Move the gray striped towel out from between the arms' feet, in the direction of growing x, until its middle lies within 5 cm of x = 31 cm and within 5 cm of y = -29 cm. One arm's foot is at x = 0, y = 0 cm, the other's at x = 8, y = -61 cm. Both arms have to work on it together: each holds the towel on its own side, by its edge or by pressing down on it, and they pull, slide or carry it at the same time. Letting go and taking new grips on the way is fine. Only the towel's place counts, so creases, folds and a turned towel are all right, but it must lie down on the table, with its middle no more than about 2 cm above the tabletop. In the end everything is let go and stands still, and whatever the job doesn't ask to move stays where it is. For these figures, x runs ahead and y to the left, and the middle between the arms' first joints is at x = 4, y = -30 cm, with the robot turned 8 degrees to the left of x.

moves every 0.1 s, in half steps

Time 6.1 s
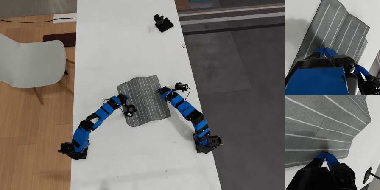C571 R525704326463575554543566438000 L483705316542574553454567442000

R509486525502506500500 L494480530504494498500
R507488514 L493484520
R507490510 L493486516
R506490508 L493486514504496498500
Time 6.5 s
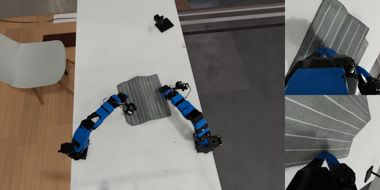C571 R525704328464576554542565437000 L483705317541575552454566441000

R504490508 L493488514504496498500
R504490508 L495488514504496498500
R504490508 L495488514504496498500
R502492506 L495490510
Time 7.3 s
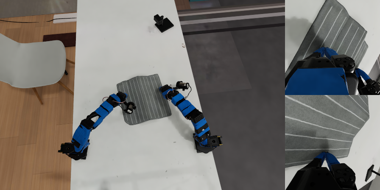C571 R526704328465576554542565436000 L481705318539575553455566439000

R498496502 L502494502
R498496502 L502496500
L502496500
hold
R496472506508500504500 L506470506508500494500
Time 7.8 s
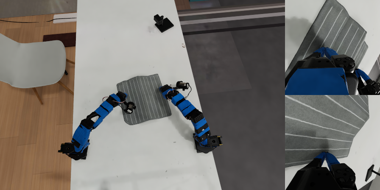C571 R526704329465576554542565436000 L481705319539575553455566439000

R491448514516500509500 L511444511515502489500
R489402515525500515514 L511402513523502483514
R487358515535500522509 L515364513533502476509
R494358504533498520519 L502384496525502481519
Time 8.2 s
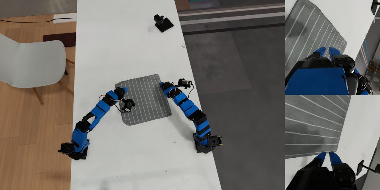C571 R526691330461569561537572442011 L482687320546563563463578449010

R505392484521498513513 L489420479510502493513
R520446463502500502529 L478464461496502504529
R529478450490500495522 L471498450485502511522
R525498453488498493522 L473522454481500513522
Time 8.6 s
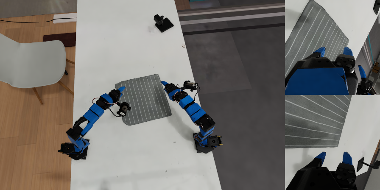C571 R532688321464575556540567437041 L476684313542570558459572444040

R516498467494498496512 L480518467487500509512
R505486484502498500507 L491504481496502504507
R496474500508498504500 L502490496
R494470506512498507500 L506486500504500496500
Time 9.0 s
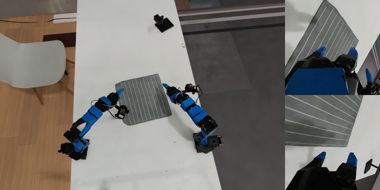C571 R534690318467579551543561433050 L474687309539575553456566439049

R494470506512500507500 L506486500
R492468506512500507500 L506486500506502496500
R492468506512498507500 L506486500506502496500
R494480504508500504500 L504488500
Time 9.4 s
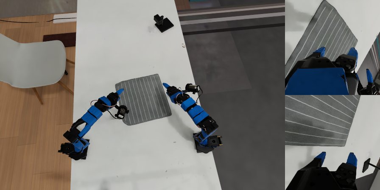C571 R534689318466578553542563435050 L474686309540574554456567440049

R496488502 L504494500
R498490500 L504494500
R498494500
hold
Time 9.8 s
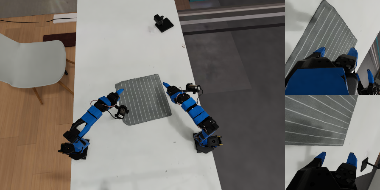C571 R534687318465577554542564436050 L474686309540574554456567440049

hold
hold
hold
hold
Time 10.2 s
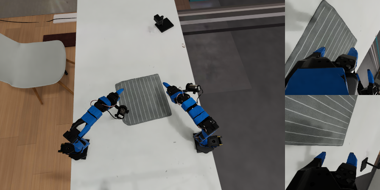C571 R534687318465576554541564436050 L474686309540574554457567440049

hold
hold
hold
hold
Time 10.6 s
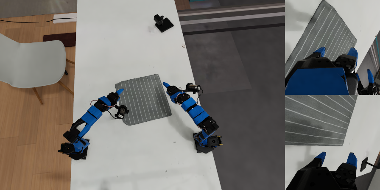C571 R534687318465576554541564436050 L474686309540574554457567440049

hold
hold
hold
hold
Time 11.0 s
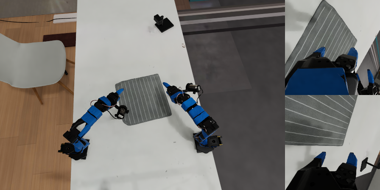C571 R534687318465576554541564436050 L474686309540574554457567440049

done
